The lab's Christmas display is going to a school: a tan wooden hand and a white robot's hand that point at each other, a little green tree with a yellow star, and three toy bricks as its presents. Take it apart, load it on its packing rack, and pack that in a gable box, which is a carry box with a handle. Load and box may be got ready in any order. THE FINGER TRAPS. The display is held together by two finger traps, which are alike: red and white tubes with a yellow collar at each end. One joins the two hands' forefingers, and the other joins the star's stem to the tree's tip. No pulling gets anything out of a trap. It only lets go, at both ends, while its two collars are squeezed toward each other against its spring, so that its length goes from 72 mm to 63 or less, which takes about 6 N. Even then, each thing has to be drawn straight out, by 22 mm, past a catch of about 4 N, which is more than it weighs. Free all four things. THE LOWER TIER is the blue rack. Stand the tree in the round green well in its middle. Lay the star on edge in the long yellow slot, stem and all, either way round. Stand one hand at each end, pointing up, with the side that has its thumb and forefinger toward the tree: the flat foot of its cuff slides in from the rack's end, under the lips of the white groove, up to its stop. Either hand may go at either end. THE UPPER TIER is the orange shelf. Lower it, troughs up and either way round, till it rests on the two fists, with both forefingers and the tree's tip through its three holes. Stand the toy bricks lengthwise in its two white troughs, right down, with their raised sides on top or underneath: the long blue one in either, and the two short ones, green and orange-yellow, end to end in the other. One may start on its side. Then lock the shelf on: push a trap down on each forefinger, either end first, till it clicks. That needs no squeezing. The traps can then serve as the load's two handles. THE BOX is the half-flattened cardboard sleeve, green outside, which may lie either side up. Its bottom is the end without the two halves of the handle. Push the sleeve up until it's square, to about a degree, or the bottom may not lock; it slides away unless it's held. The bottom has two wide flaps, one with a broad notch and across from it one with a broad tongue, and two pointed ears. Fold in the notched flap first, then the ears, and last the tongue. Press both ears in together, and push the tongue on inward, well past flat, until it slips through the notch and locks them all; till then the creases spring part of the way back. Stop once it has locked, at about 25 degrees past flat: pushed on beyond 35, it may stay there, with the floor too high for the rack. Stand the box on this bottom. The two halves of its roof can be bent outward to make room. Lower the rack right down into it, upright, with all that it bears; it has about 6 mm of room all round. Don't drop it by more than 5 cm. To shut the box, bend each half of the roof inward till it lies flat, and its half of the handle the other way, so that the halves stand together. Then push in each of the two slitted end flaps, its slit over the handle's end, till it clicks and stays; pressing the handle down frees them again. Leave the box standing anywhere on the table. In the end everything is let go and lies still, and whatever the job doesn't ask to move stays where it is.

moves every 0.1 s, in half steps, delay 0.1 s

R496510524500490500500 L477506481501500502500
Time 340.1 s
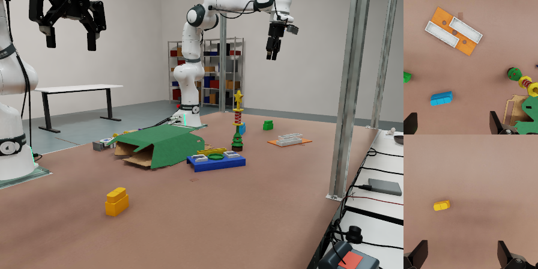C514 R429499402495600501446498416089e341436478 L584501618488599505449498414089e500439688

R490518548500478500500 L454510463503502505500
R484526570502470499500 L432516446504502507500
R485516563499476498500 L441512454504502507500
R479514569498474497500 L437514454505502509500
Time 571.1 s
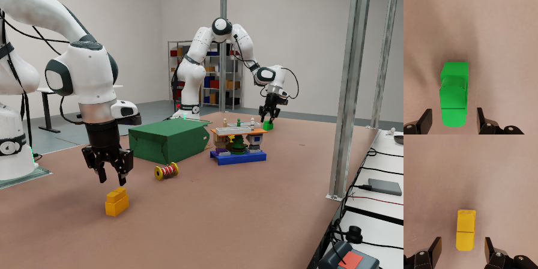C514 R436582429505599515595500467059e350443462 L597593682475594478565500424060e527452722

L499502503500504500460
L499502503500504500460
L499502503500504500460
L499502503500504500460
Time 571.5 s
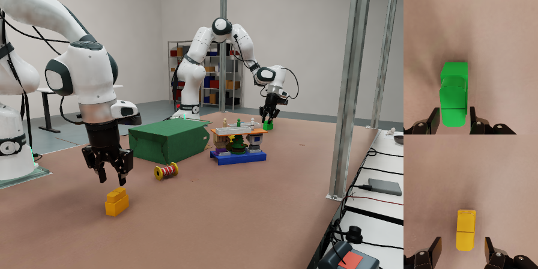C514 R436582429505599515595500467059e350443462 L597593682475594479564500423035e527452722

L498504501500502500472
L497504502500502500474
L498504501500502500474
L498504501500502500474
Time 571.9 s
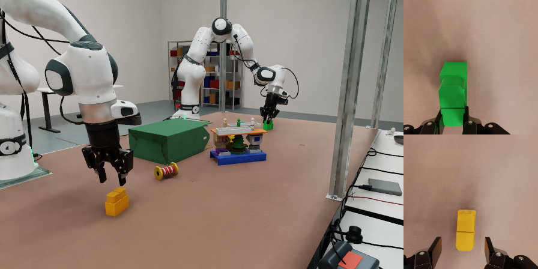C514 R436582429505599515595500467059e350443462 L597593682475595479564500423026e526452722

L498504501
L498504501
L498504501
L498504501
L496464498
L496424493
L484400458501504502490
L471382426501506502490
L464388410501506502490
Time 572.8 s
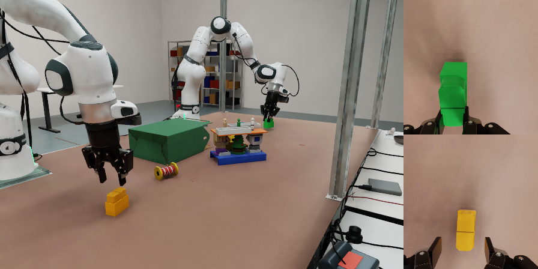C514 R436582429505599515595500467059e350443462 L597588679475595480562499421026e524450720

L458404408501506502490
L455422415
L462444441
L464448440500498504490
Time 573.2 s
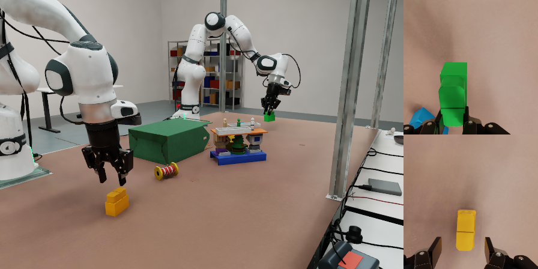C514 R436582429505599515595500467059e350443462 L594576666475595481557499418026e518445713

L463446436500498504490
L461440425500500504490e455476450
L468446435
L468440433
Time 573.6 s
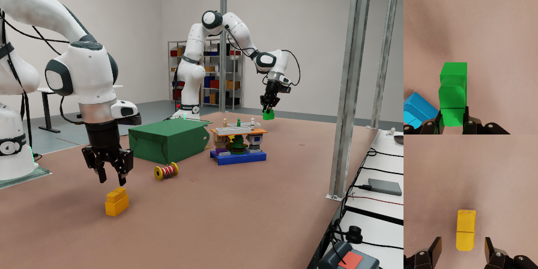C514 R436582429505599515595500467059e350443462 L590572656474595482554499416026e515443709

L470434432501498502490
L469430425499500503490
L474438438
L473436432
